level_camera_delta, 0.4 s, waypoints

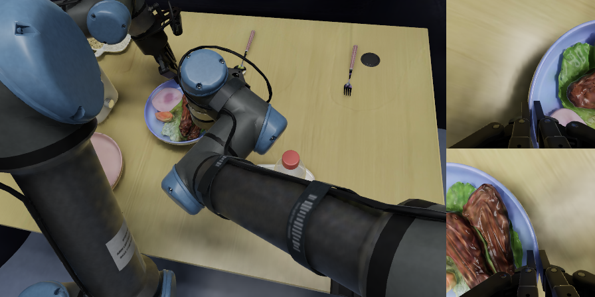R -95 695 415, -9 97 23, 72 22 -66, 7. L -188 696 586, 32 94 -15, 16 -21 -96, 6. Camera 760, -8 89 46, 100 9 0

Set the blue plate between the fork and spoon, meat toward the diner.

R519493517500490500493 L505492512501490500494
